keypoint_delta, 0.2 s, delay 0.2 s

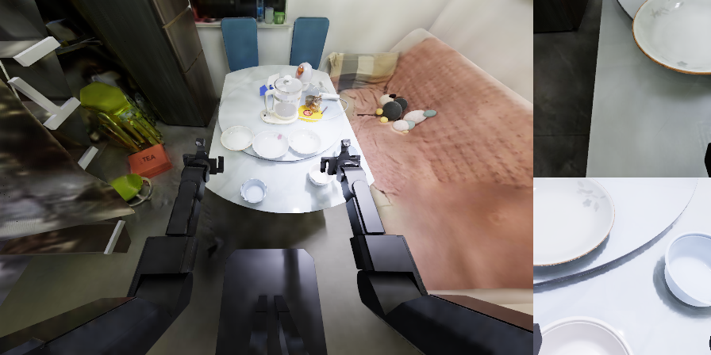R 297 522 390, 10 56 83, 99 -13 -3, 100. L -249 513 388, -10 54 84, 99 16 2, 99. Base. Camera 636, 0 87 50, 100 0 0

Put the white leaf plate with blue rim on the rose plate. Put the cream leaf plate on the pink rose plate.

R500500500505499500496500500 L500500500 B520503500
